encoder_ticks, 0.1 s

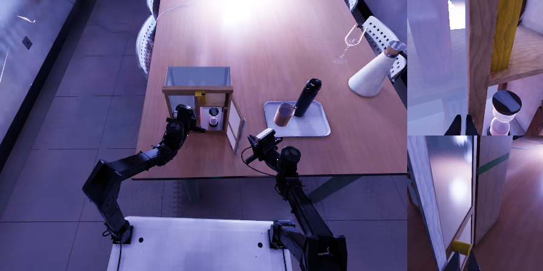R joints 2 62 27 26 -33 -6, 344 -198 195, 80 58 -17, 58 -81 0, 5. L joints -35 101 62 32 -15 -1, 459 38 195, 93 -33 -17, -33 -94 0, 4. Camera -100 -38 962, 51 3 -86, 3 -100 -2
2071,2756,2351,2347,1674,1978,5,1644,3201,2751,2407,1875,2038,4

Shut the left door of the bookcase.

2071,2756,2351,2347,1674,1978,5,1645,3202,2752,2406,1876,2038,4
